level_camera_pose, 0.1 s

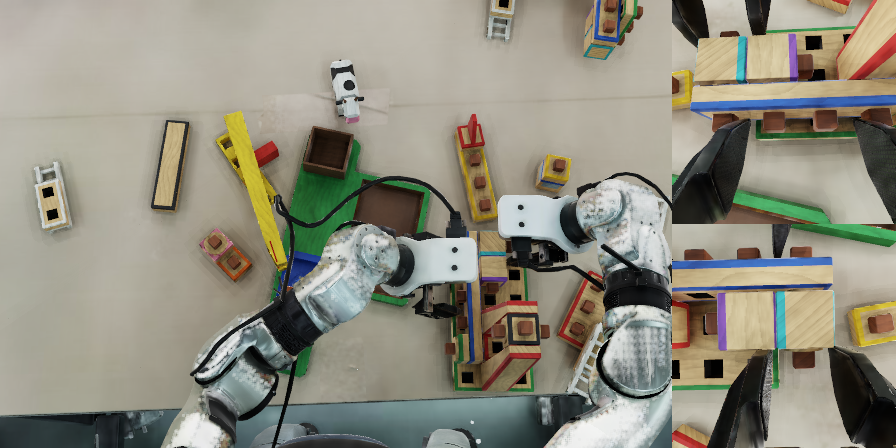R 217 879 251, -50 86 0, 3 2 100, 36. L 146 874 203, 72 69 -2, -4 1 -100, 65. Camera 928, 0 95 31, 100 0 0
R554720313450586500503502600036 L537718301572569498496501400065

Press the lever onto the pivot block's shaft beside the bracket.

R554720313450586501504501600038 L531713300571570498496502400066
